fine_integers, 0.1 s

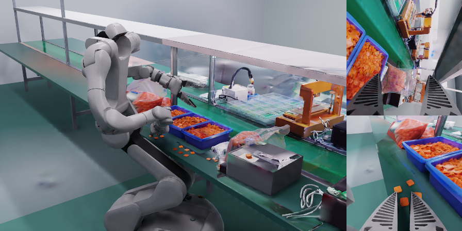R 141 165 29, -43 65 -62, 83 55 0, 31. L 371 246 257, 94 -3 -34, 34 1 94, 119. Camera 908 -1672 869, -32 88 -34, 94 34 0
14058,16527,2850,-10875,-20220,-5260,3078,37083,24610,25737,14673,14429,9895,11888

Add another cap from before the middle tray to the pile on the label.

14189,16630,2632,-10826,-20178,-5259,3252,37083,24610,25737,14673,14429,9895,11888
